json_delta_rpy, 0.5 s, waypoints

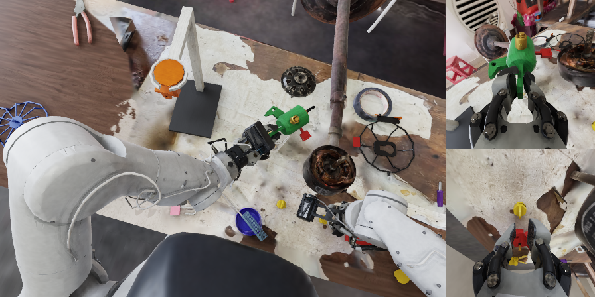R 290 -303 69, 1 0 -100, 99 -15 1, 20. L 455 -68 205, 78 -61 -14, -63 -75 -23, 9. Camera 203 4 833, 27 7 -96, 26 -97 0

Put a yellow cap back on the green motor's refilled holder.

{"right": {"position": {"x": -3.6, "y": -0.4, "z": -38.2}, "rotation": {"roll": 0.1, "pitch": 0.9, "yaw": 0.1}, "grip": 0.16}, "left": {"position": {"x": 0.2, "y": 0.0, "z": 0.0}, "rotation": {"roll": 0.0, "pitch": 0.0, "yaw": -0.1}, "grip": 0.00}}
